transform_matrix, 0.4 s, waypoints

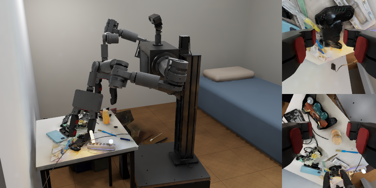R 420 -146 141, 2 8 -100, -79 61 3, 106. L 607 175 43, 27 32 -91, -83 56 -4, 89. Base. Camera 520 1690 861, -18 -92 -34, -98 19 0
right matrix: -0.611 -0.791 0.020 0.420 -0.788 0.611 0.077 -0.146 -0.073 0.032 -0.997 0.141; gripper: 0.106
left matrix: -0.499 -0.825 0.266 0.607 -0.762 0.563 0.320 0.175 -0.414 -0.042 -0.909 0.043; gripper: 0.089
base: 0.000 0.000 0.000

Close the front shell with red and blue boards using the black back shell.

right matrix: -0.611 -0.791 0.020 0.420 -0.788 0.610 0.077 -0.146 -0.073 0.031 -0.997 0.141
left matrix: -0.498 -0.825 0.267 0.608 -0.762 0.563 0.319 0.174 -0.414 -0.045 -0.909 0.044; gripper: 0.090
